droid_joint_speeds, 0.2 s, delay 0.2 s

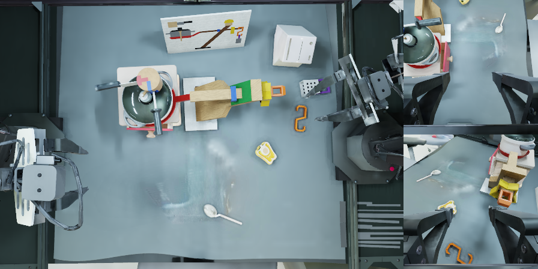R joints -80 -31 59 60 83 -124, 90 -261 183, -32 81 -50, 92 40 6, 48. L joints -19 -42 32 12 66 -21, -39 220 285, -1 -58 -82, -100 0 1, 60. Camera 0 2 848, 5 -1 -100, -1 -100 1

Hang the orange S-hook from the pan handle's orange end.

[0.18, 0.18, -0.16, -0.46, 0.01, -0.23, 0.22, 0.00, 0.00, 0.00, 0.00, 0.00, 0.00, 0.00]
